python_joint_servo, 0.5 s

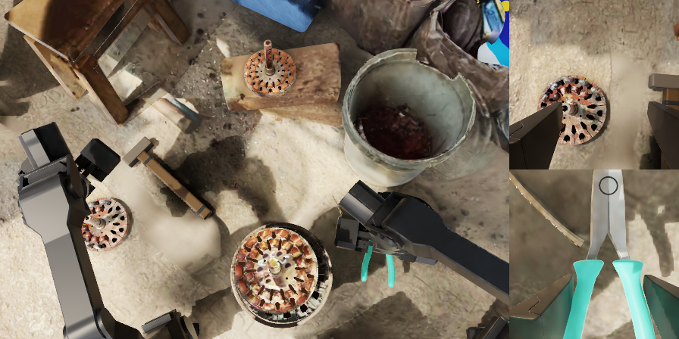R joints 48 96 69 -65 1 60, 193 -99 85, 0 -3 -100, -20 -98 3, 42. L joints 25 82 81 -63 -14 -25, 282 489 218, 28 39 -88, 81 -59 -1, 56. Camera 75 86 980, 30 8 -95, 2 -100 -8
right.servo_j([0.843, 1.667, 1.211, -1.141, 0.022, 1.039])
right.gripper.move(0.042)
left.servo_j([0.438, 1.438, 1.411, -1.101, -0.245, -0.443])
left.gripper.move(0.056)

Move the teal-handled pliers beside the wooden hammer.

right.servo_j([0.849, 1.730, 1.287, -1.096, 0.017, 0.964])
right.gripper.move(0.000)
left.gripper.move(0.057)
